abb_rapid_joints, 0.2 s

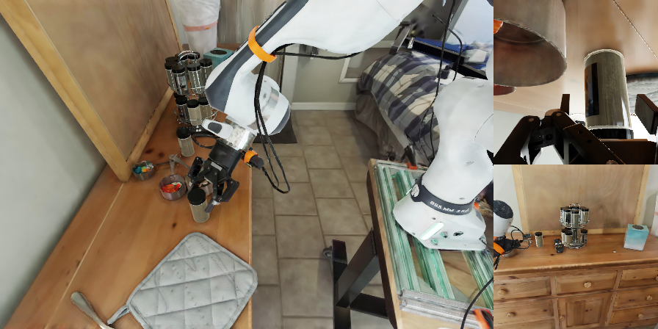R joints 32 22 -26 -125 93 136 -130, 605 174 55, 35 66 -66, -88 47 0, 68. Camera 392 511 545, 18 -70 -69, -97 -24 -1
MoveAbsJ [32.5,22.3,-26.5,-125.4,93.0,135.7,-130.1], vmax, fine, tool0;
g_MoveTo 67.6;

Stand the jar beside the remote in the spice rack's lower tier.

MoveAbsJ [32.5,21.7,-26.6,-126.0,92.9,135.4,-130.2], vmax, fine, tool0;
g_MoveTo 67.8;
